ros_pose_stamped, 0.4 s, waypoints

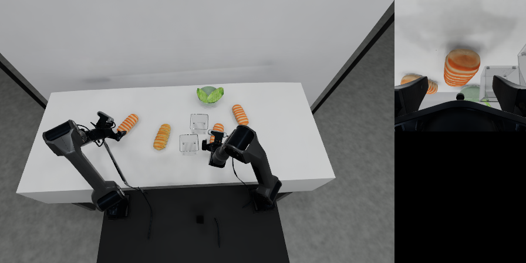R 298 -141 68, 72 -10 -68, 12 99 -1, 99. L 401 378 68, 60 -42 -68, 58 82 0, 87. Camera -190 -13 1071, 48 -3 -87, -5 -100 1
right_pose: {position: {x: 0.2979, y: -0.1414, z: 0.0676}, orientation: {x: 0.054, y: 0.916, z: -0.031, w: 0.396}}
right_gripper: {position: 0.0990}
left_pose: {position: {x: 0.4010, y: 0.3785, z: 0.0676}, orientation: {x: 0.277, y: 0.874, z: -0.122, w: 0.380}}
left_gripper: {position: 0.0873}

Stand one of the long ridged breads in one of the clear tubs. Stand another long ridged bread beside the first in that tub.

right_pose: {position: {x: 0.3189, y: -0.1412, z: 0.0263}, orientation: {x: 0.060, y: 0.915, z: -0.026, w: 0.397}}
right_gripper: {position: 0.0997}
left_pose: {position: {x: 0.4172, y: 0.3680, z: 0.0262}, orientation: {x: 0.277, y: 0.874, z: -0.119, w: 0.381}}
left_gripper: {position: 0.0884}
